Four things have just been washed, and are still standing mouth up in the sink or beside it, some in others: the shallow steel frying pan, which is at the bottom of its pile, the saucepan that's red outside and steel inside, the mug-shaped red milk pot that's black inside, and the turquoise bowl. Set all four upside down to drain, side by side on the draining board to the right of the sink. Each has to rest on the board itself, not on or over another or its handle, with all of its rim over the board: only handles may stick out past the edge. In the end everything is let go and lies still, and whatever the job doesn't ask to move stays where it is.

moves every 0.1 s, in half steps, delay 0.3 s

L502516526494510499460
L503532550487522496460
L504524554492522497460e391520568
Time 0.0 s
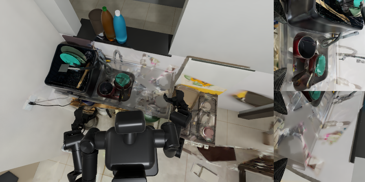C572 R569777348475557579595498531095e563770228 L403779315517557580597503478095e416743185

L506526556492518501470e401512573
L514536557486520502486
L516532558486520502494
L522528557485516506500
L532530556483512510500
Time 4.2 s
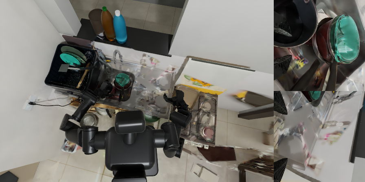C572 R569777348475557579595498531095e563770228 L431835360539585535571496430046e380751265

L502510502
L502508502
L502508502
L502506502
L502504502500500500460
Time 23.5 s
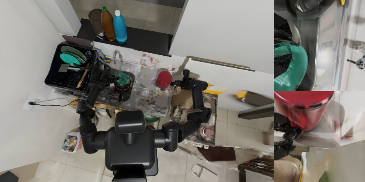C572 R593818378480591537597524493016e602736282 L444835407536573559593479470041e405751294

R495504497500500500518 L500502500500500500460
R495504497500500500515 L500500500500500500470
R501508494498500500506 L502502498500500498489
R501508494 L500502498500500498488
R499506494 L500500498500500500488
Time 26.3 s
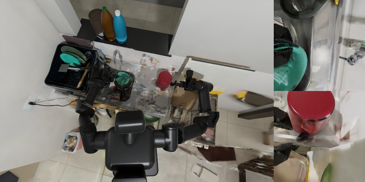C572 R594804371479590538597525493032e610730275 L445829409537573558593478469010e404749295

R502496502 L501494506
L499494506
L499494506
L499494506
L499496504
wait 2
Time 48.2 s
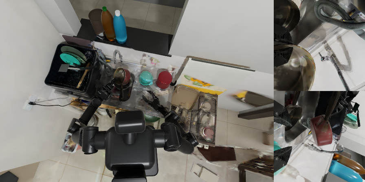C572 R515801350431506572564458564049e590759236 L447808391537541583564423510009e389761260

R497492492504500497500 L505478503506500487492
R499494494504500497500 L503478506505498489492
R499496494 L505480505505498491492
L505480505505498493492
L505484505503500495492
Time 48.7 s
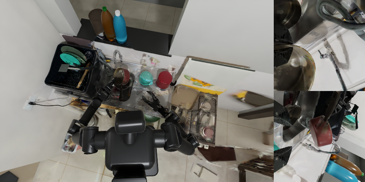C572 R514799348431505572563454563049e591758234 L447807391539536584558419508009e389761258

L505482505
L505480507
L503484508
L503490504
L502494502
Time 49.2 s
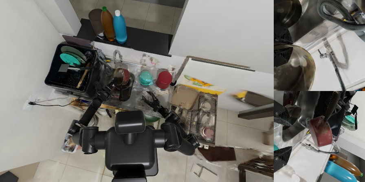C572 R514798348431505572562453563049e591758234 L447807391540535585556418508009e390762258

hold
hold
hold
R494484489507500495500 L501490496506498483492
R489466477517500490500 L503480492512496468492
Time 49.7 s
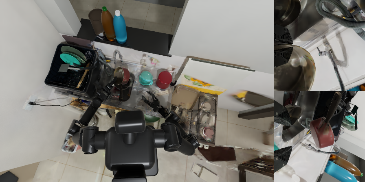C572 R514798348431505572562453563049e591757233 L448805391540534585555417507009e390762258

R486458470519498489500 L500488486509496464492
R486460470516500488500 L502490486509496464492
R486460472514500488500 L503484490511496464492
R484458470515500490500 L505484489509496464492
R484460472517500490500 L505482491509496464492
R482460470515500490500 L507480493509496464492
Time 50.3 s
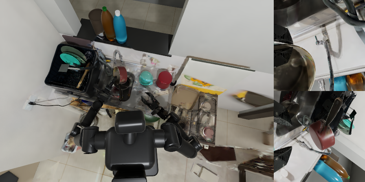C572 R511790342432502573557439555049e593754229 L449798390545511589528404498009e394765254

R480460473514500488500 L509482495509494464492
R478460473514500488500 L512478496509494464492e548522493
R480460473515500490500 L516478498509494464492
R480458475515500490500 L512476500509494462492
R478458475514500488500 L516476500507494465492
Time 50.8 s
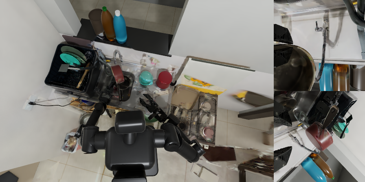C572 R507779336432499573549425545049e595750222 L451790389540487591495401488009e401769252

R476458475514500488500 L519470503509492464492
R476458475515500490500 L523468503511492462492
R477458477515500490500 L525470505509494464492
R477458477515500490500 L525470507509492464492
R477458477514500488500e484494472 L525466507511492464492
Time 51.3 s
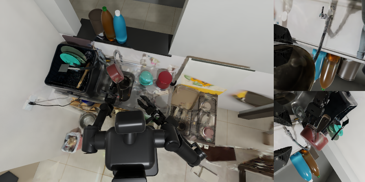C572 R501769329431497573539414533049e595747216 L454782389525467591464410477009e414774253

R475460479512500488500e482498472 L529468508509492464492e534500529
R475458483513502490500 L529468508509492464492e529496534
R469460492513500490500 L542464508512494468492
R465464499511500492500 L538464509511492466492
R470476516508500497500 L534468509510494470492
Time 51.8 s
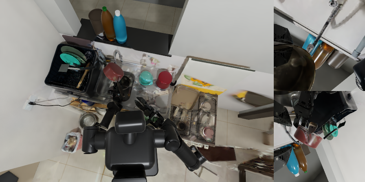C572 R495759324431495572528406520049e592746211 L457773391501454589439430464009e427775258

R477488525 L529474508509496477492e523490537
R484494529 L523480507507496481492e506488540
R489496520 L525484505505500491492
R493498509 L523486503503500493492
L516488502505498489492
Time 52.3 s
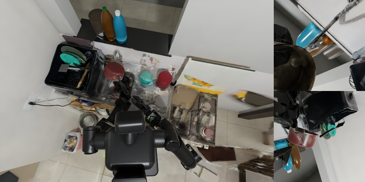C572 R488753326430494571522404514049e587751212 L462766393480449583426453453009e437773266

L523486503505500491492
L521488503503502493492
L518490501503500495492
L516490502503500495492e497490525
L519490503503502495492
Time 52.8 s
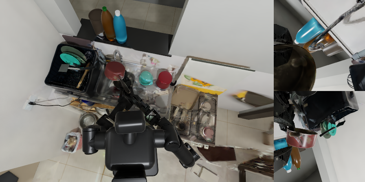C572 R487753328430494571523404514049e586753214 L464762394472448581423462449009e438771272

L514490502503502495492
L510496501
L512496498e493496511
L508500499e493496509
L508498499
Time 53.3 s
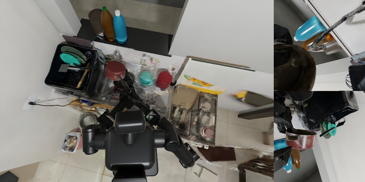C572 R487753328430494571523404514049e586753214 L466760395467449579422467447009e439769277

L506500499
L506500499
L504502499
hold
hold
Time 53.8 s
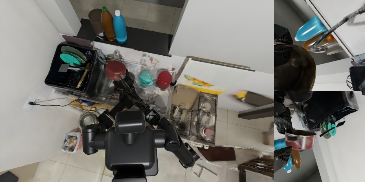C572 R487753328430494571523404514049e585753214 L466760395467448579422468447009e438769278

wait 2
R488498526498500502500
R475498554
R474490560503500504500
R475488550
R477492540
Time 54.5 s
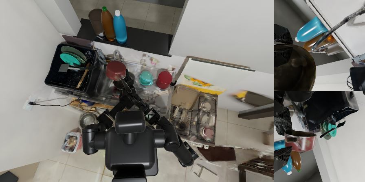C572 R485754331430495571523404516049e584756216 L467760395468448579421468447009e438769278

R480492533
R486494526
R490494518
R492496515
R492498513
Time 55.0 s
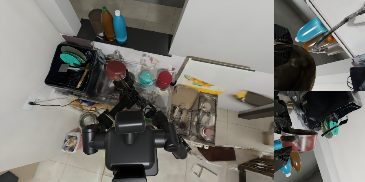C572 R480753342430493571525404515049e577764226 L467760395468448579421468447009e438769278

R492498511
R493498511
R495498511
R497500507
R497500505
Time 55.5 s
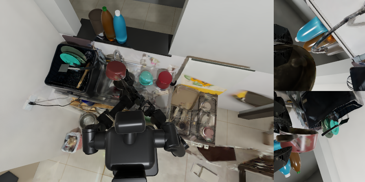C572 R477753345430493571525404515049e574767230 L467760395468448579421468447009e438769278

R495500507
R497498507500500500460
R498498502500500500460
R500500500500502500460
R500500500500500500478
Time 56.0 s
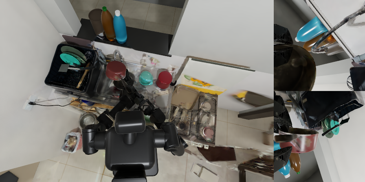C572 R476753347430493571525404515045e573768232 L467760395468448579421468447009e438769278

R500498500500500502486
R500498500500500502486
R500498500500500500486
hold
hold
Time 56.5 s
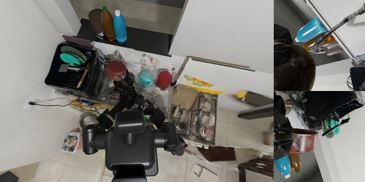C572 R476753347430493571525404515015e572768232 L467760395469448579422467447009e438769278

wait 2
L502500500500500500537
L502500500500500500537
L500502500500500500530
R500494500 L498504500500500502513
R500494500 L498504500
R500496500 L498504500
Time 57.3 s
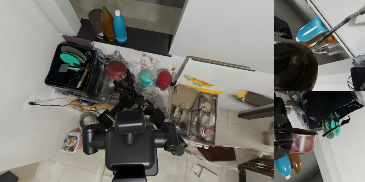C572 R476753347430494572524404516014e572768232 L467760395468448579421468447036e438769278

hold
hold
L500520484
L501542465
L504562455
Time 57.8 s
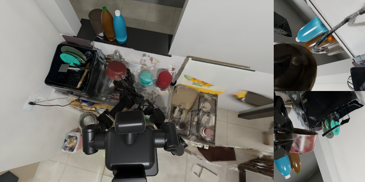C572 R476753347430494572525404515014e572768232 L467760395469447579422467447044e438769278

L505564453
L504556459e495502495
L481530462492500499506e458514472
L456504464488500500506
L455498466489498495500
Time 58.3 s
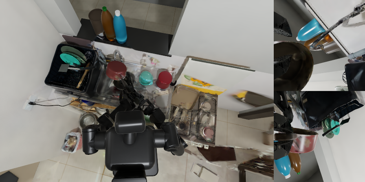C572 R476753347430493572525404515014e572768232 L467771386468447579422468446044e437771274

R507510491504504497490 L456504462487502496500
R514522482505506493490 L451504454486504498500
R511528480501504494490 L456508460490502499500
R517538475505508491490 L464512457490508499500
R524546468508512489490 L460516449488514502500
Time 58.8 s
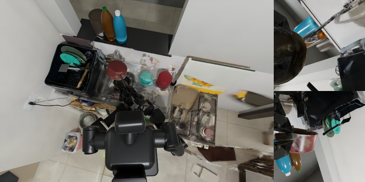C572 R477753347432492573524404512014e573767230 L458772377468455584421464451050e424774262

R518546469503508492490 L465516454490510501500e457494425
R520552467501508492490 L473520453490512503500e465492424
R527558464507512489490 L468526444490516503500
R522556467503508490490 L469526452491514505500
R521556465501508490490 L473524453495512507500
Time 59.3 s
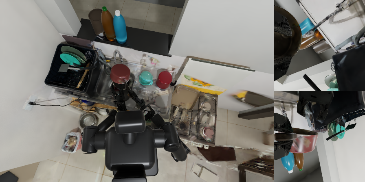C572 R482761340437492577518402504014e575763221 L449775366477463590417459462050e409772247

R529558462505510489490 L472526447497514507500e461474451
R521554465501508492490 L472528458497512508500e473478453
R521556465501506492490 L464532459499506508500
R527556462505508493490e507482479 L457532456501506510500
R523554466501508494490 L464530463501506510500
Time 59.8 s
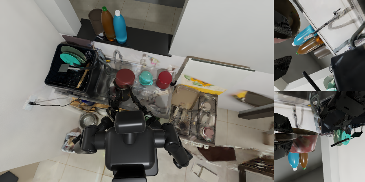C572 R489772332443492582509400496014e576758212 L443780354491466594415453475050e397767235

R521552463501506492490 L481516482501502506500
R527554460503506492490 L493506497
R523550466501506494490
R525550466501506494490
R529552462503506493490 Le507502489
